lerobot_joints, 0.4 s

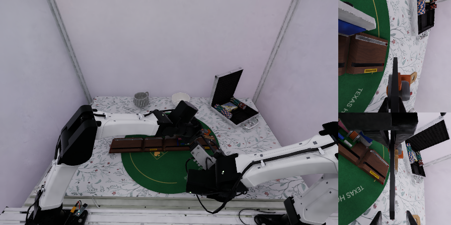R joints 81 93 54 -51 68 34, 194 -167 139, 91 -15 -38, 22 -60 77, 29. L joints -60 127 102 -14 -1 -83, 313 -127 132, 41 -66 -62, 21 -60 77, 10. Camera -167 -1 655, 76 2 -65, 2 -100 0
{"right_j1.pos": 81.0, "right_j2.pos": 92.5, "right_j3.pos": 53.6, "right_j4.pos": -51.3, "right_j5.pos": 67.7, "right_j6.pos": 34.2, "right_grip.pos": 30, "left_j1.pos": -60.0, "left_j2.pos": 126.8, "left_j3.pos": 101.9, "left_j4.pos": -14.2, "left_j5.pos": -1.1, "left_j6.pos": -83.2, "left_grip.pos": 11}

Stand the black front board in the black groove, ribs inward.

{"right_j1.pos": 80.9, "right_j2.pos": 92.6, "right_j3.pos": 53.6, "right_j4.pos": -50.9, "right_j5.pos": 68.3, "right_j6.pos": 34.2, "right_grip.pos": 30, "left_j1.pos": -60.0, "left_j2.pos": 126.8, "left_j3.pos": 101.9, "left_j4.pos": -14.2, "left_j5.pos": -1.1, "left_j6.pos": -83.2, "left_grip.pos": 0}
